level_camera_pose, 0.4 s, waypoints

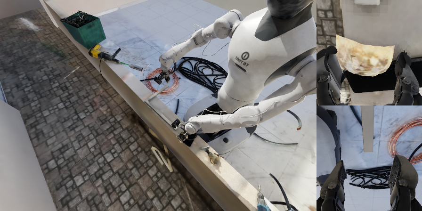R 64 981 901, 1 100 0, -68 1 74, 69. L 202 1077 403, -15 98 9, 70 4 72, 82. Camera 1092, 0 84 54, 100 0 0
R516745475501600500432501574069 L551769351485598509570504572082

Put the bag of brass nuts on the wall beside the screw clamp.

R516745475501600500432501574070 L551769351485598509570504572012
